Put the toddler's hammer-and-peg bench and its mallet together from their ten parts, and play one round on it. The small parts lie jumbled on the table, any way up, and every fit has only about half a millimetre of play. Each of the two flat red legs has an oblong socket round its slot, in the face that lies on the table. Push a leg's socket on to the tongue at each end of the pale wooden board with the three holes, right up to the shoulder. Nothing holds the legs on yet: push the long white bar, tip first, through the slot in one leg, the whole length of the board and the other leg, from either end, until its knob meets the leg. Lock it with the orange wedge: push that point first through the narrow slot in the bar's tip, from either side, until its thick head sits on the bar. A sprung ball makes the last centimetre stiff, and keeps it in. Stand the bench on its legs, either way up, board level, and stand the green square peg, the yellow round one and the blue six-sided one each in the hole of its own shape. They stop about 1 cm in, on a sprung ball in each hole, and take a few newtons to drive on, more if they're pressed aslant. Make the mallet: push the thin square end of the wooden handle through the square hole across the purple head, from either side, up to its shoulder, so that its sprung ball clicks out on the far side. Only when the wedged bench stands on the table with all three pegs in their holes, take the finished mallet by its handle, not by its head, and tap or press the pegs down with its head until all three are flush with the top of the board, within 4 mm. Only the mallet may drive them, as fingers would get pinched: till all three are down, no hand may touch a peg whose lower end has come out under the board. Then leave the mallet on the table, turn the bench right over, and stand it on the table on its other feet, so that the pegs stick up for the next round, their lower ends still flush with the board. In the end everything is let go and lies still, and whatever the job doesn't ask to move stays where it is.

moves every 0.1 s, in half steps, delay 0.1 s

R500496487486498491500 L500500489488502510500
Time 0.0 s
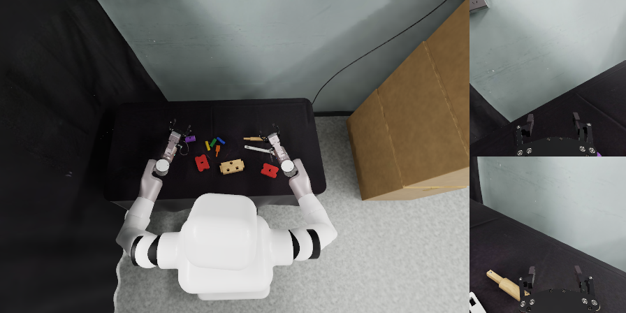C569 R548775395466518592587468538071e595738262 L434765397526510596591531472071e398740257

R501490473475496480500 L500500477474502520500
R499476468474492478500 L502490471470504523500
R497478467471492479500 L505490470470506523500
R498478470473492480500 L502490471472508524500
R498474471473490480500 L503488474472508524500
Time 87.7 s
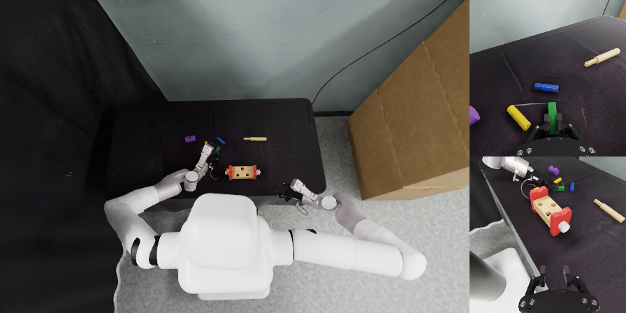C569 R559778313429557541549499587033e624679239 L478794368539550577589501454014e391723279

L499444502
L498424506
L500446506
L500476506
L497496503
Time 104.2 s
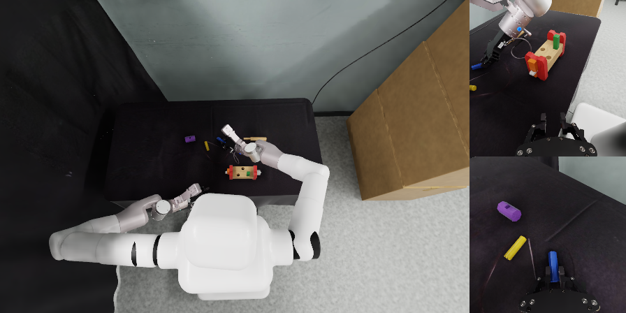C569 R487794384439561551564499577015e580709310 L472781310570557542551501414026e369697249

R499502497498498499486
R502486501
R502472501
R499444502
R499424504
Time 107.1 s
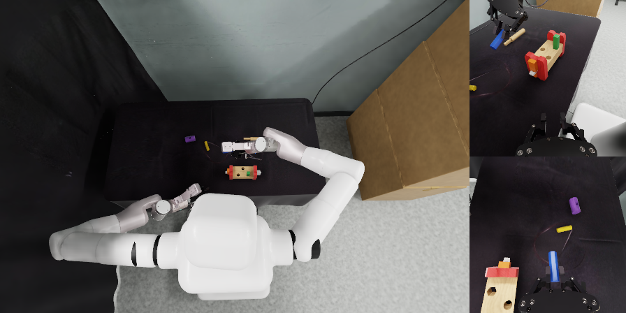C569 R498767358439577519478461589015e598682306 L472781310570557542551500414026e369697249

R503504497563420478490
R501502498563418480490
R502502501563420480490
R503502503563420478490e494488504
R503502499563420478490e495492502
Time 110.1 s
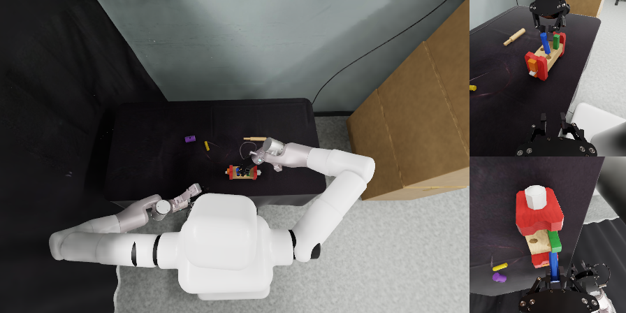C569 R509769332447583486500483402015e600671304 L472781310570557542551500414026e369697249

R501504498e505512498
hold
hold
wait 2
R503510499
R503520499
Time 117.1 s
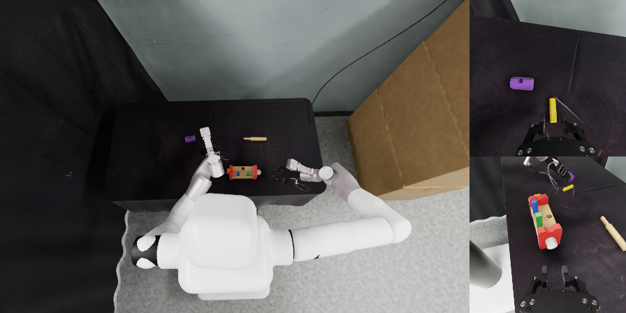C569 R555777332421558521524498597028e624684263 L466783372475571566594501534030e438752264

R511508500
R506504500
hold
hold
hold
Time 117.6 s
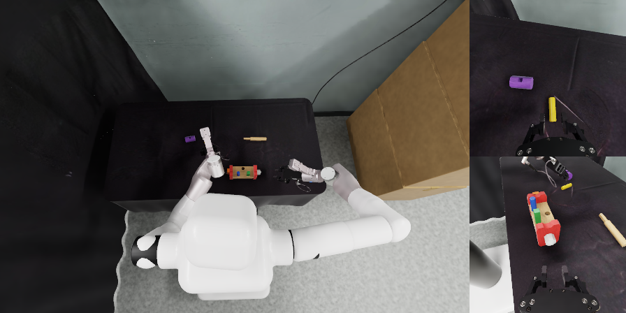C569 R557778332421557521525499597028e624684264 L466783372475570566594501534030e439752263

hold
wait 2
L498524506
L495548513
L491552512
L491542512
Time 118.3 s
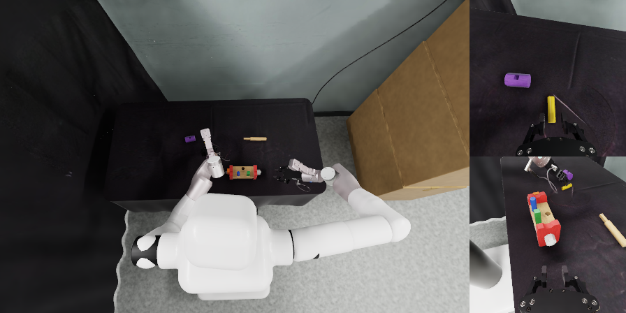C569 R557778332420557521525499597028e624684264 L465790373475571566594501534030e438752264

L495528509
L495520507
L497508508
L496502505
L497498503503500499470
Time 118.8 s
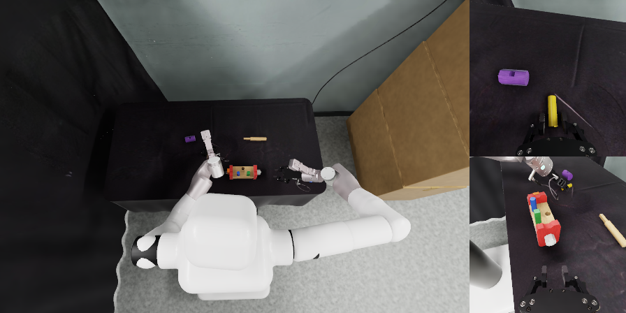C569 R557778332420557521525499597028e624684264 L465795375475571566594501534030e438752264

L497498501501500498470
L497498501500500500481
L497500501500500500486
L499500502500500500486
L499500502500500500486
L500484500
L500470500
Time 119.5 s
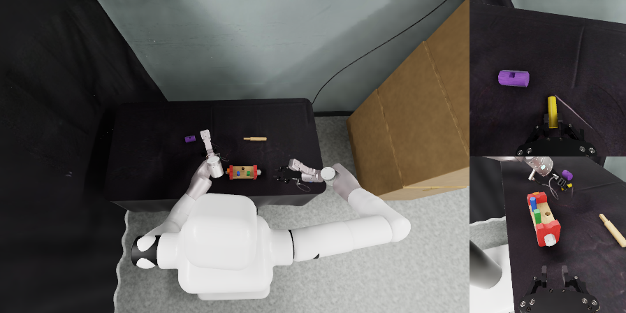C569 R557778332420557521525499597028e624684264 L465795375475571566594501534015e438752265

L499446502
L501430503
L505448504
L505480504
hold
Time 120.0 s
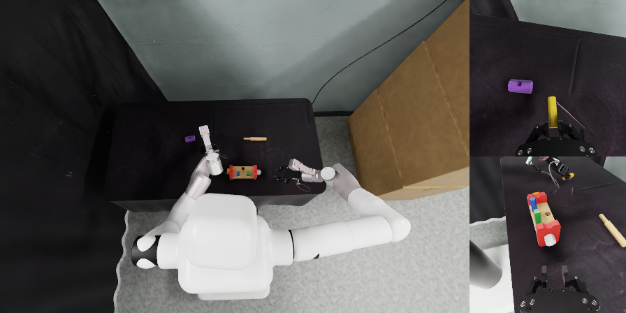C569 R557778332420557521525499597028e624684264 L464784375475571566594501534015e439752265

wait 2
L530476481495512496490
L560452462490524492490
L568446459491524490490
L558456464493522491490
L550466467493520491490
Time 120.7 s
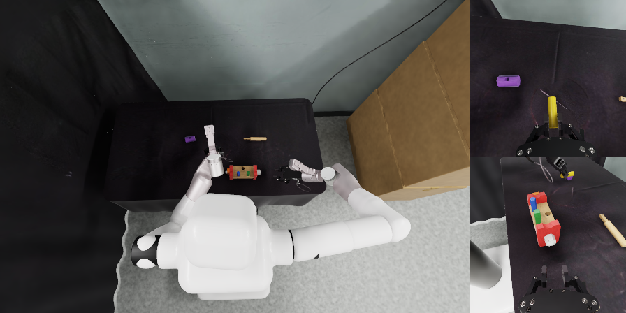C569 R557778332420557521525499597028e624684264 L476775367490577564598498518015e438751266

L526480482493546525490
L508492495494574557490
L494496504496584569490
L490494509498584571490
L473490516501584579490
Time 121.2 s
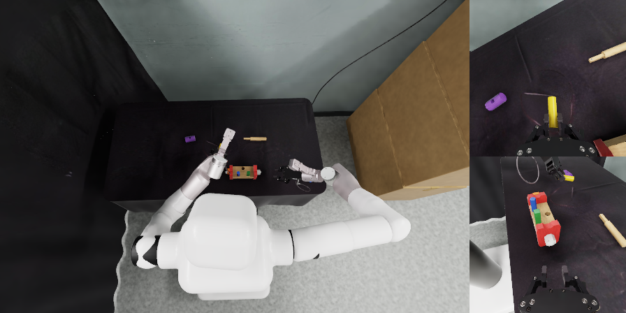C569 R557778332420557521525499597028e624684264 L483775363499580560584534457015e425738281

L474484520504584578490
L476484519504588578490e473240644
L474484520503590580490e524244609
L474484518502594584490e574250578
L477484515501598585490e615260546
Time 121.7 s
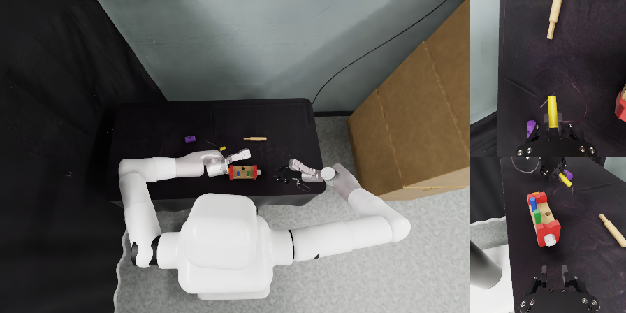C569 R557778332420557521525499597028e624684264 L483775363497579561507561421015e416690310

L476486515500602589490e643286516
L471486515499602591490e650324491
L471486515500598587490e637374475
L483486513501588579490
L489494507497584573490
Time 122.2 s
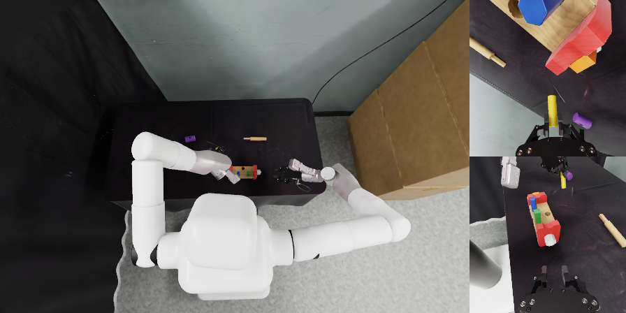C569 R557778332420557521525499597028e624684264 L481773365495578563413528459015e440655313

L494500500494584570490
L491498501495586573490e480506503
L491500501495586573490e484504503
L521490484493556536490
L545478470493528502490
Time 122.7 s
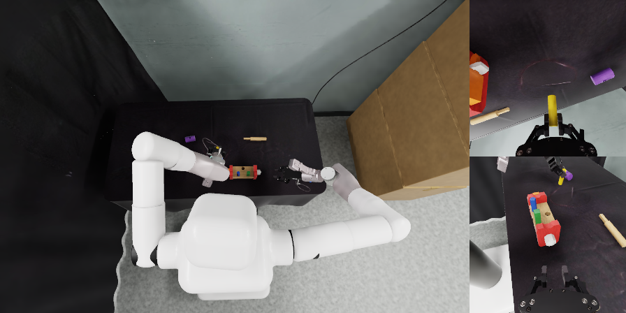C569 R557778332420557521525499597028e624684264 L481773364496578562407474527015e440654312

L555470467493522491490e459494496
L551474465493522491490e447506500
L555480460493522489490
L552484462493520491490
L552484463495522492490e467518503
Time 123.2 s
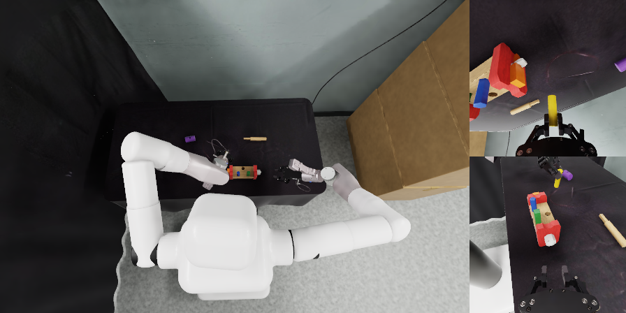C569 R557778332420557521525499597028e624684264 L495767354514582556413483547015e433653312

L558484464495524492490e457530508
L550494461493518491490
L550496463495518490490
L546500466496520492490e483528507
L541502468496518494490e480534508
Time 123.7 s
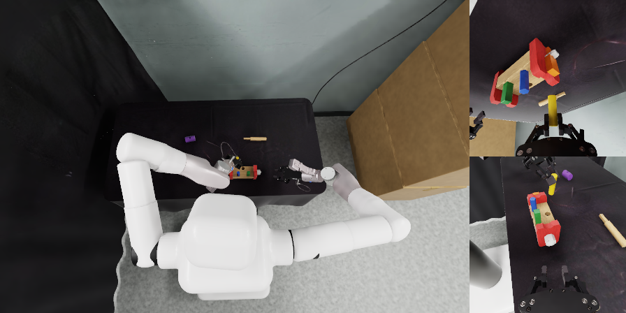C569 R557778332420557521525499597028e624684264 L509764346531581549423490563015e429656313

L533502474494512494490
L518500485498506495490
L506510494501504498490
L504520495e491532507
L505524493e490536509
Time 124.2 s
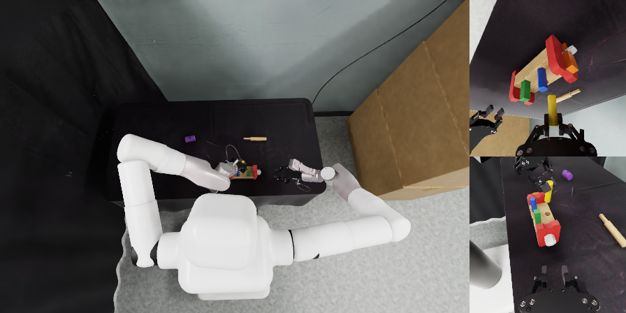C569 R557778332420557521525499597028e624684264 L513765343536581546427493568015e427661314

L505520493496502499490
L506516496
L503516497
L504516495501502498490e494526504
L504514495e490526503
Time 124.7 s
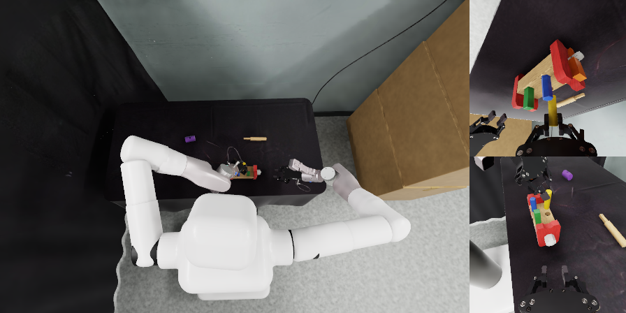C569 R557778332420557521525499597028e624684264 L515769342538581545429495570015e426666315

L499510497
hold
hold
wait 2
L503506503
L506510506499502502490
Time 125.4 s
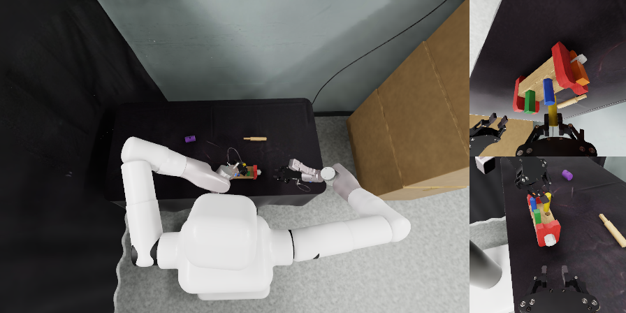C569 R557778332420557521525499597028e624684264 L515770342538581545428495569015e426670316

L506512502
L502512501
L499512497e491522501
L501510498e489524500
L503508499
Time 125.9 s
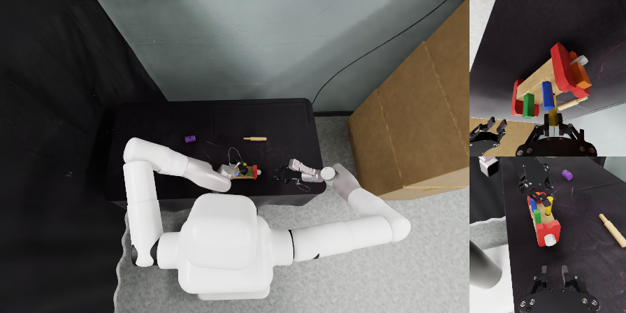C569 R557778332420557521525499597028e624684264 L516773342538581544429495570015e426672316

L504504501
L504502501
L504502501
L500502500505500493490
L497504497507500486490
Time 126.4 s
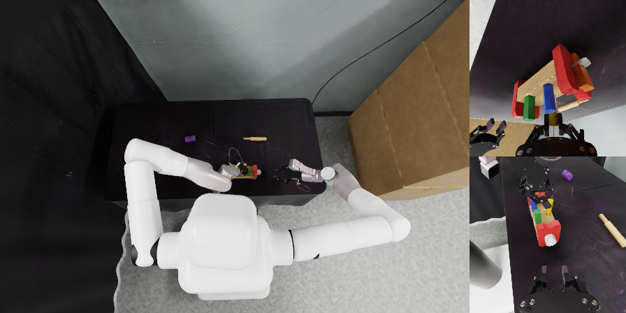C569 R557778332420557521525499597028e624684264 L517773343540579546429495570015e424675316

L488510491509500482490e460536494
L487514489509500482490e457542491
L487516489505498485490
L490514488
L491514488
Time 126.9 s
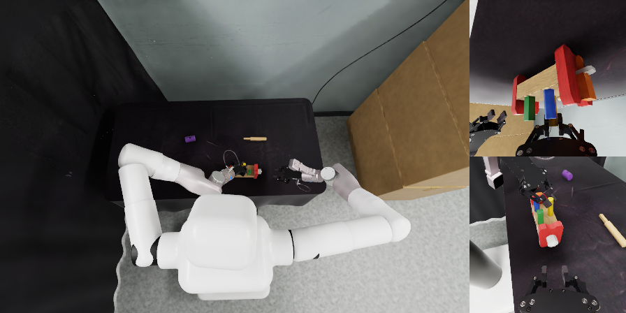C569 R557778332420557521525499597028e624684264 L515774342550570551429499570015e418680315

L498504495
L499504497
L499504497
L499504496
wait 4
R487504525500498489506 L500502500
R475506552499496478506 L500504500499498502490
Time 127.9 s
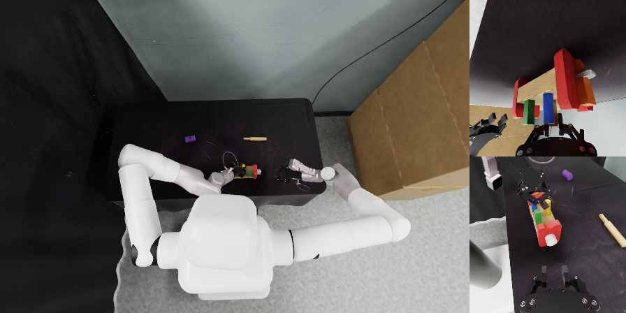C569 R557779333422560520525500597029e623684267 L515775342550570551429500570015e418681315

R466498564501494479500 L500506500
R467500562499494478500 L501502503497498501514
R470504566499494474500 L501500503498498499513e489516496
R468502565500492477500 L501498503500500500511e487518495
R470502566500492477500 L493474508500496500500
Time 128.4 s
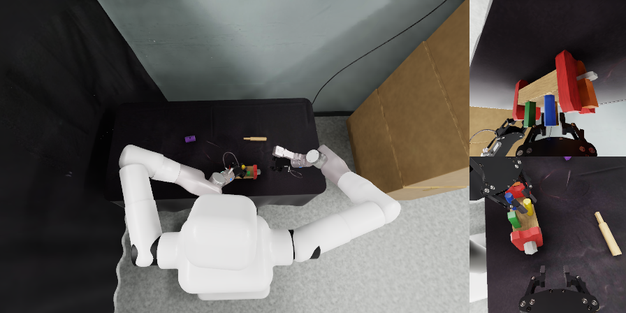C569 R549780349436575515519496598033e618684280 L515776341548571550428500569026e417681314

R470504566499492474500 L486448514498494499500
R469502563500492477500 L485436518498496499500
R471502562499492478500e454506562 L466452528496490501500
R474506561497492478500e447508564 L450466539493482502500
R469504563497494478500 L439472544490480503500
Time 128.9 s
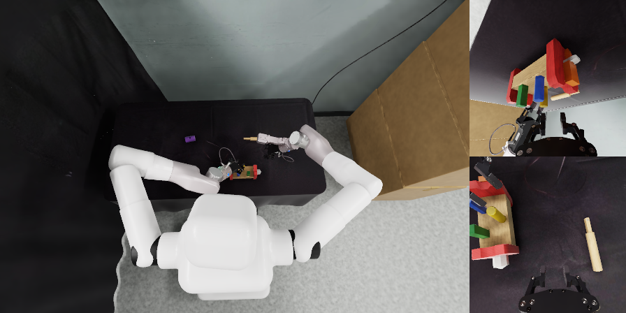C569 R542782365453587510512495599033e606684298 L507767345543575550422503562026e410677311

R471506562498494476500 L439476546490480503540
R472504566498492476500 L437480550491478501540
R472506564496492477500 L436484547491478501531e461500477
R473506563496492475500 L436488547490478503512e465504479
R475508563496492475500 L436494547490476503500
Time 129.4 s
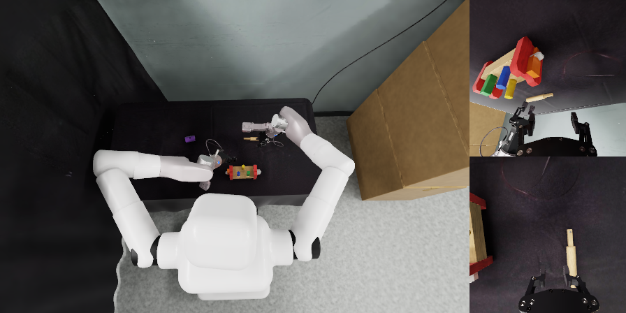C569 R534783380471596504504497600033e586685313 L492763355532581549412506547068e402674307

R473508563496494475500 L434498546493476502500
R486506539499498485500 L432500546493476502500
R497504514 L432504546492476504500
R510506502 L435506544492478504500
R505504498 L435510544494478504500
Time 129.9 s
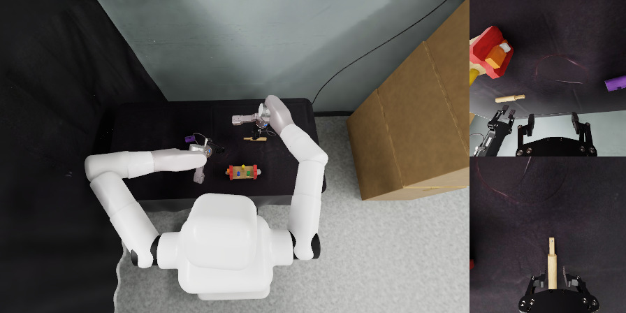C569 R531783389481598502501498600033e570687319 L476765365520586547404507527068e398674304

R505504498 L435514544494476504500
R503504497 L436520541492478504500
R504502499 L435526538494478504500
L435528538494478504500
L436530534494478504500
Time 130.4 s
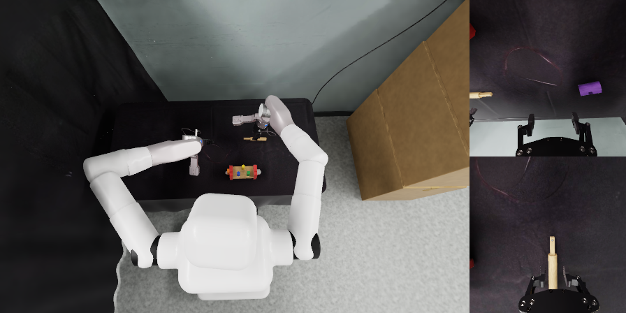C569 R531784388482598502501498600033e570687319 L461770375508589546400505507068e397676304

L440532536494478504500e501528503
L443538535495478502500e504532506
L449536530497480503500
L465524519497488503500
L474520514497492501500
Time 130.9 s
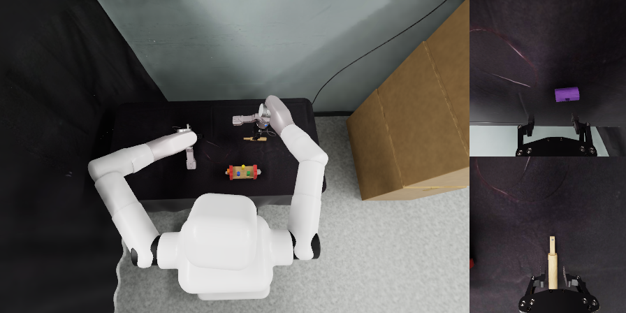C569 R531784388482598502501498600033e570687319 L448778383497590543401502490068e399681305

L474522514497492501500
L474522514497490501500
L479520511499492502500
L484516509499494502500
L485514505
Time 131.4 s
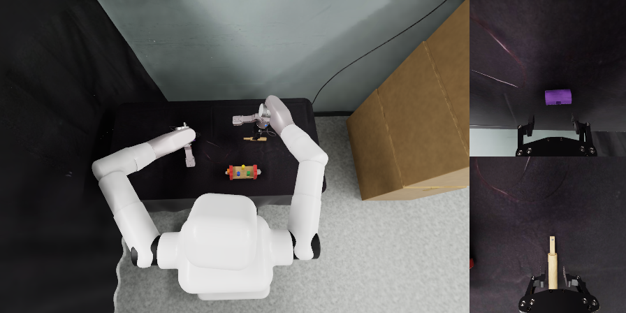C569 R531784388482598502501498600033e570687319 L443782386493590542402501483068e400683306

L488510504497496501500
L488510504
L488510504500496500500
L488510504
L490508503
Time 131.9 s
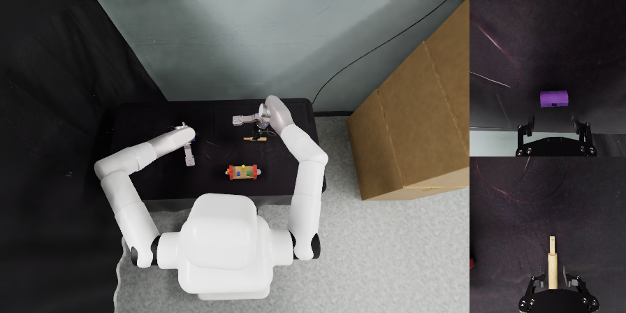C569 R531784388482598502501498600033e570687319 L440784388492590542402501480068e401684307

L493504502
L496502499
L499502497
L499502497
L498502499
hold
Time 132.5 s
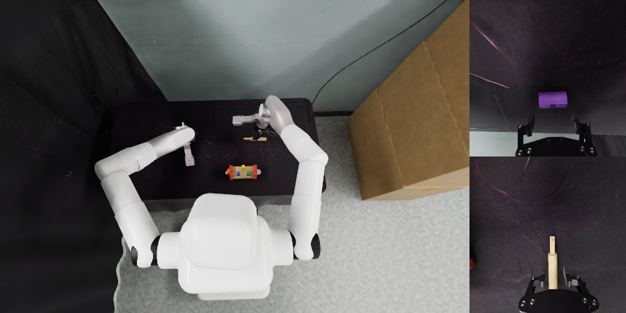C569 R531784388482598502501498600033e569688319 L440784388492591542402501480068e402685307

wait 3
R500522500 L498522499497498501500
R501546498 L497544501
R497550497 L503550499
R496542499 L503544497
R497528501 L503530499
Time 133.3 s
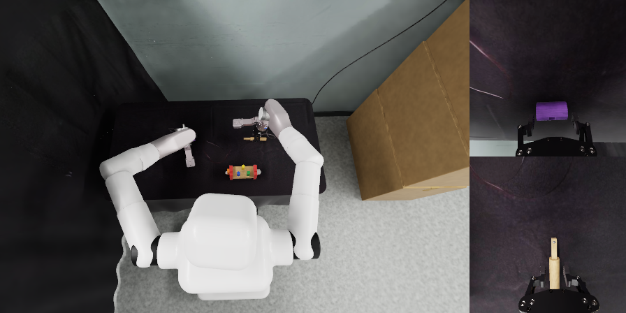C569 R531792388482598502501499600033e567692319 L439792388491591541402500478068e403689308

R498522499 L503524499
R497512501 L502512501
R497506501 L504506499
R497500501500500500467 L504502501502500501460
R497500501500500500467 L502502501500500500460
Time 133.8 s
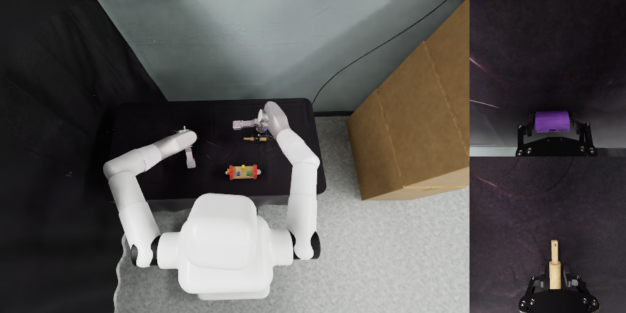C569 R532795388482598502502499600022e565695319 L439795388491591541402500478057e405691308

R496500501500498500479 L503502499500500500460
R496500501500498500483 L503502499500500500460
R498500499500500500483 L503502499500500500460
R500500500500500500483 L503502499500500500460
R500484500 L503486499
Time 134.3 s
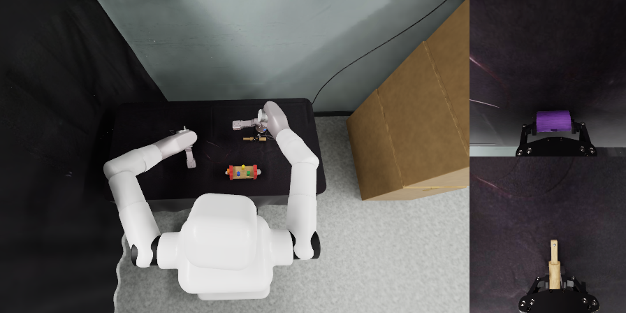C569 R531795388482598501501499600018e566694319 L439795388491591541402500478054e404690308

R500470500 L501472498
R501444503 L499444504
R499430502 L495424507
R498450506 L499444508
R497480503 L499476508
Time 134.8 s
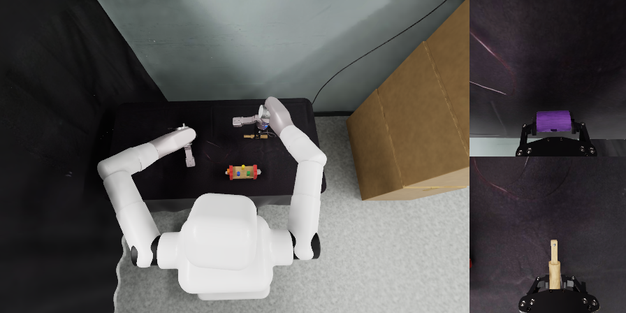C569 R532784388482598502501499600018e569688319 L440785388491591541402500478054e402686307

L499494504
L497496503
R497498501 L497496503
R497498501 L497496503
L497496503
L499496504
hold
